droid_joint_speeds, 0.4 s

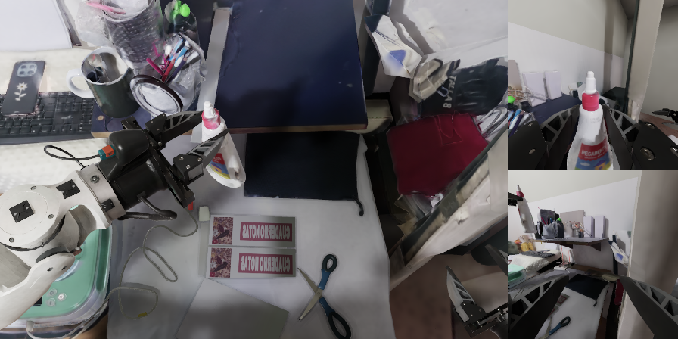R joints -117 -73 152 -126 34 31 65, 316 -358 318, 89 46 -7, 46 -89 0, 82. L joints 29 -22 -58 -126 -99 35 5, 435 61 528, 63 -78 -7, -78 -63 0, 35. Camera 102 -8 1051, 46 1 -89, 3 -100 0

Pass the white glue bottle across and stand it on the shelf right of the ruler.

[0.70, 0.28, -0.82, -0.07, 0.52, 0.08, -0.78, 0.00, 0.00, 0.00, 0.00, 0.00, 0.00, 0.00, 0.00, 1.00]
